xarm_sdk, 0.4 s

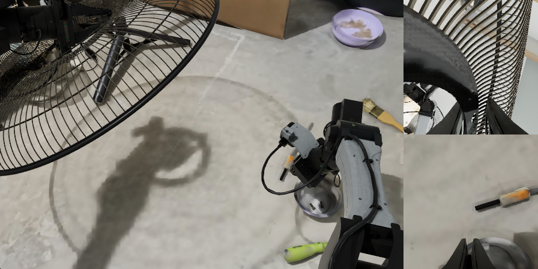R 461 -218 105, 18 39 -90, 89 -46 -2, 6. L 465 200 437, 66 -71 -23, 46 14 88, 20. Camera -26 -137 879, 55 17 -82, 29 -96 0
right.set_servo_cartesian([460.8, -218.0, 104.8, -179.0, -25.5, 62.4])
right.set_gripper_position(55)
left.set_servo_cartesian([465.0, 199.7, 436.9, 104.8, 24.9, 49.4])
left.set_gripper_position(170)

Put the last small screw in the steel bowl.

right.set_servo_cartesian([469.8, -286.0, 64.3, -179.1, -21.5, 62.5])
right.set_gripper_position(11)
left.set_servo_cartesian([465.2, 199.7, 436.7, 104.9, 25.0, 49.5])
left.set_gripper_position(0)
